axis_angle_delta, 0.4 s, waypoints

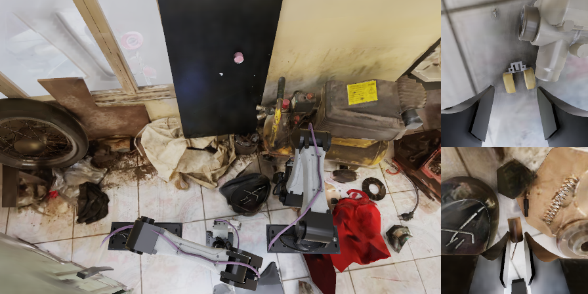R 228 -265 114, 48 -12 -87, -21 -98 2, 19. L -1 5 23, 53 -11 -84, -5 -99 9, 63. Camera -43 20 1324, 36 0 -93, 2 -100 1

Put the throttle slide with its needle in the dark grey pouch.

right position: -3.3 12.6 -0.8; rotation: 0.05 -0.03 -1.00 20.0; gripper: 0.0
left position: 0.0 0.0 0.0; gripper: 6.3
